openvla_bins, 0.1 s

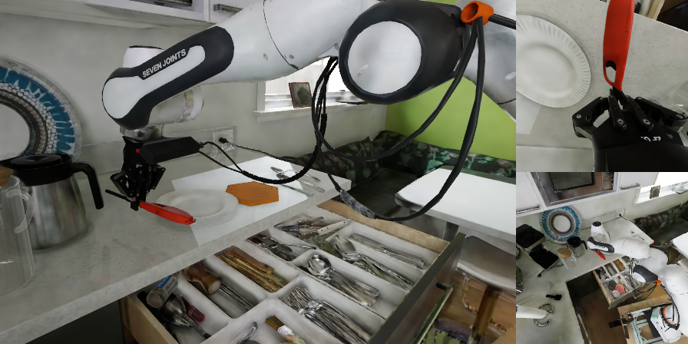R -280 73 739, -18 92 36, -52 22 -82, 16. Camera 379, 4 -95 -31

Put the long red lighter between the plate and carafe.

127 131 130 128 128 128 1
